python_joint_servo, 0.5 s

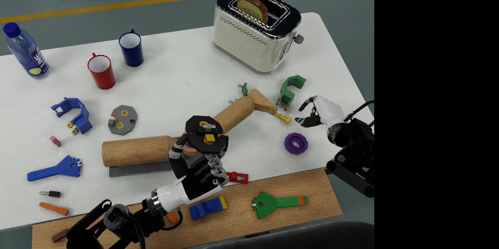R joints 30 -44 35 80 -77 -15 -31, 488 -366 67, 53 63 -56, 80 -60 7, 27, tips -58 125 175, -65 175 194, -64 126 142, -82 132 131, -102 138 120. L joints -27 12 -32 -89 -66 -11 26, 361 -51 282, 71 -20 67, -5 -97 -23, 80, tips 18 105 182, 17 215 187, 28 136 142, 50 141 136, 71 145 129. Camera 98 30 867, 46 -8 -89, -17 -99 0
right.servo_j([0.525, -0.760, 0.614, 1.388, -1.337, -0.270, -0.540])
right.gripper.move(0.027)
right.move_thumb(-0.058, 0.125, 0.175)
right.move_index(-0.065, 0.175, 0.194)
right.move_middle(-0.064, 0.126, 0.142)
right.move_ring(-0.082, 0.132, 0.131)
right.move_little(-0.102, 0.138, 0.120)
left.servo_j([-0.470, 0.210, -0.554, -1.559, -1.144, -0.194, 0.451])
left.gripper.move(0.080)
left.move_thumb(0.018, 0.105, 0.182)
left.move_index(0.017, 0.215, 0.187)
left.move_middle(0.028, 0.136, 0.142)
left.move_ring(0.050, 0.141, 0.136)
left.move_little(0.071, 0.145, 0.129)

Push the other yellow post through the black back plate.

right.servo_j([0.534, -0.694, 0.613, 1.293, -1.318, -0.267, -0.518])
right.gripper.move(0.032)
right.move_thumb(-0.058, 0.126, 0.175)
right.move_index(-0.065, 0.174, 0.194)
left.servo_j([-0.474, 0.213, -0.550, -1.559, -1.149, -0.199, 0.449])
left.gripper.move(0.037)
left.move_thumb(0.018, 0.104, 0.182)
